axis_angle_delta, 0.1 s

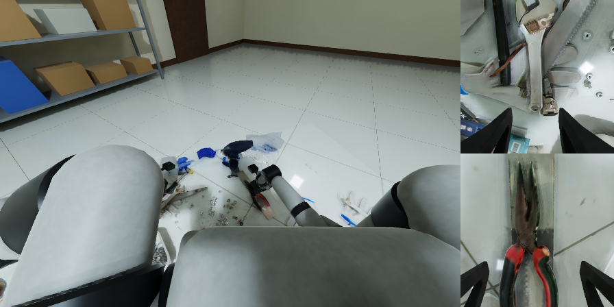R 483 -80 60, 28 13 -95, 47 -88 2, 82. L 431 398 133, 6 -2 -100, -56 -83 -2, 41. Base. Camera 64 60 759, 70 0 -71, 1 -100 0

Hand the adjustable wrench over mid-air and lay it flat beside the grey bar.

right position: -0.1 -0.1 0.8; rotation: -0.49 0.84 -0.24 0.2; gripper: 8.3
left position: 0.6 0.4 -0.7; rotation: 0.83 0.16 0.54 0.9; gripper: 3.7
base: 0.0 0.0 0.0
